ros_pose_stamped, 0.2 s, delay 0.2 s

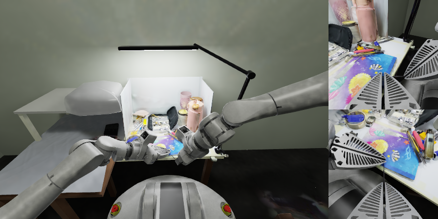R 302 -40 18, 35 25 -90, 58 -81 0, 2. L 357 11 25, 48 -67 -57, -82 -58 0, 3. Base. Camera -127 24 567, 86 1 -51, 0 -100 -1
right_pose: {position: {x: 0.3017, y: -0.0404, z: 0.0184}, orientation: {x: -0.929, y: -0.296, z: -0.211, w: 0.070}}
right_gripper: {position: 0.0018}
left_pose: {position: {x: 0.3571, y: 0.0107, z: 0.0253}, orientation: {x: 0.787, y: -0.408, z: 0.413, w: 0.211}}
left_gripper: {position: 0.0027}
base: {forward: 0.0000, left: 0.0000, turn_left: 0.000}

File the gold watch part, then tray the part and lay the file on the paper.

right_pose: {position: {x: 0.3051, y: -0.0430, z: 0.0191}, orientation: {x: -0.930, y: -0.294, z: -0.212, w: 0.067}}
right_gripper: {position: 0.0000}
left_pose: {position: {x: 0.3570, y: 0.0107, z: 0.0253}, orientation: {x: 0.787, y: -0.408, z: 0.412, w: 0.211}}
left_gripper: {position: 0.0000}
base: {forward: 0.0000, left: 0.0001, turn_left: 0.000}
